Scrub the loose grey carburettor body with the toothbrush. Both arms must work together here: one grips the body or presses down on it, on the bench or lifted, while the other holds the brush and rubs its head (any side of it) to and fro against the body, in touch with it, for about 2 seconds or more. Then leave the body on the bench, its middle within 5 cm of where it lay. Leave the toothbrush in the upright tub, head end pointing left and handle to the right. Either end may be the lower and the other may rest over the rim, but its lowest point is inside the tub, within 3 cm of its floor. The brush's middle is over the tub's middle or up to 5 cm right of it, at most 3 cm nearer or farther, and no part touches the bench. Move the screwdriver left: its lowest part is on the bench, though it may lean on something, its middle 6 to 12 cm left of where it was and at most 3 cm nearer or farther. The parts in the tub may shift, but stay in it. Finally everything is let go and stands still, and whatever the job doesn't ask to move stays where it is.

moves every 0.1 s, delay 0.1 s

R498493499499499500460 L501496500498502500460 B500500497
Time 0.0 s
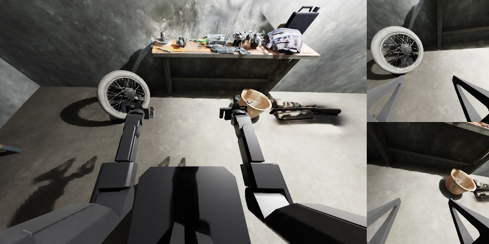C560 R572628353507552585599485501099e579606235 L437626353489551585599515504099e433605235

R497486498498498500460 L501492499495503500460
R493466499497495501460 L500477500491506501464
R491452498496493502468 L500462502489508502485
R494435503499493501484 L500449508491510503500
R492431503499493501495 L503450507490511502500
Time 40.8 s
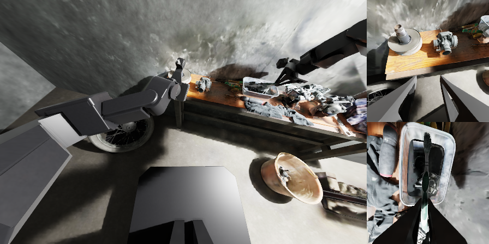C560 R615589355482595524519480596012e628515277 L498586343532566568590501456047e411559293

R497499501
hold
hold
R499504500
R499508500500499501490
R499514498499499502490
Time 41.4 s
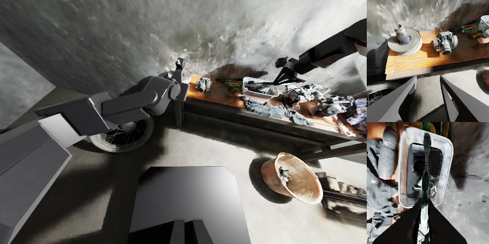C560 R613589356480595525518478596012e628515278 L498586343532566568590501456047e411559293

R502516497
R505518495
R507517494498501499490
R507516495
R507517495
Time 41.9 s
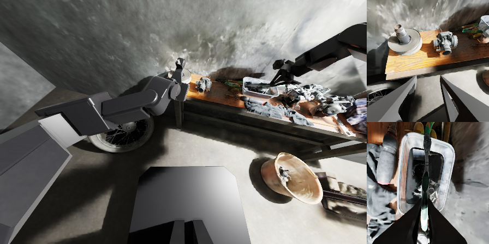C560 R611592356477594526517478596012e627516278 L498586343532566568590501456047e411559293

R507514496
R506513496
R506512496
R506512495
R506511495
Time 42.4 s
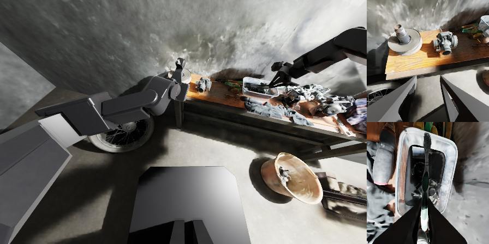C560 R612594357477594526518478596012e627517279 L498586343532566568590501456047e411559293

R506510495
R506509496
R506509496498501499514
R504507497499501500512
R502504498500500500510
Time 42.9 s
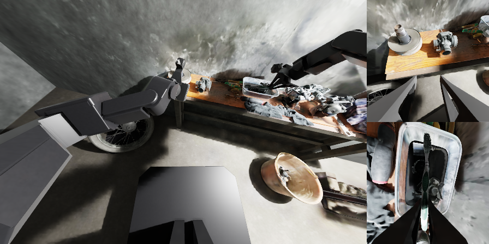C560 R613596356478594525518479596018e627518279 L498586343532566568590501456047e411559293

R502502499
hold
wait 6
R502495498
R503491497
R500481495500501500500
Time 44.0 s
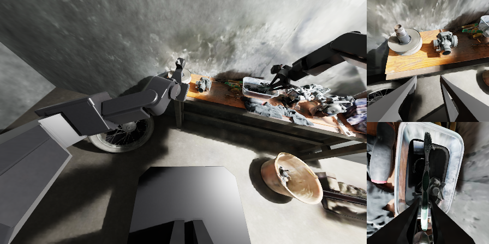C560 R613596356478594524518479596022e627518279 L498586343532566568590501456047e411559293

R498473492500502500500
R483473496501503500500
R469479498500504500500
R468487499500501500500
R467491499500501500500
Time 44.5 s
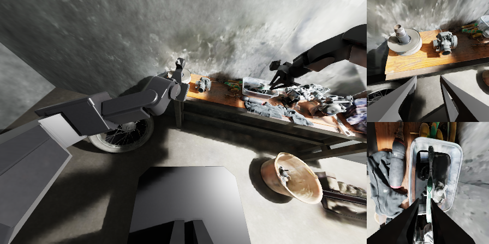C560 R607591352483596521523483596023e629516276 L498586343532566568590501456047e411559293

R463492498499503500500
R458493496498501499500
R469493499
R466493500500499500500e496503506
R463492500500503499500e495505507
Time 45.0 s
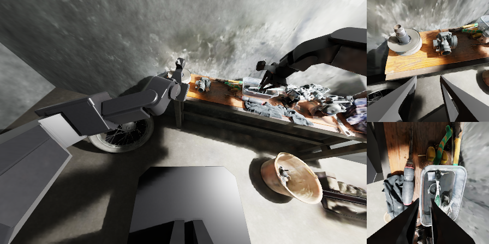C560 R594590350487597519530485594023e628516277 L498586343532566568590501456047e411559293

R450494497499501501500
R461497497
R463498497498499502500
R467499497498503500500
R462501496498500500500
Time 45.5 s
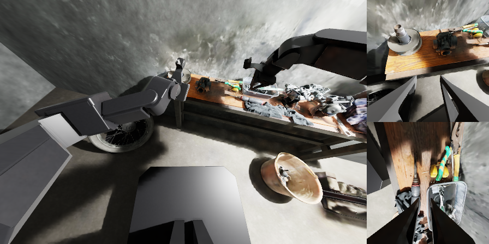C560 R581589350491598518538486592023e626518280 L498586343532566568590501456047e411559293

R465500495498498502500
R476504497
R483507499499500501500
R484509499
R484507498499499500500
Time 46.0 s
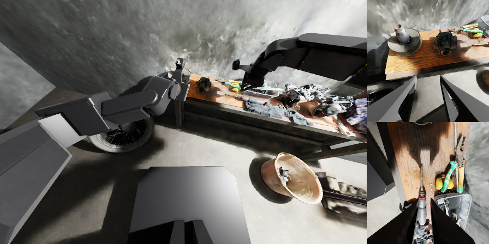C560 R571591349491598517539488591023e622519284 L498586343532566568590501456047e411559293

R487506498
R489503498
R492505499
R493506500
R494508501
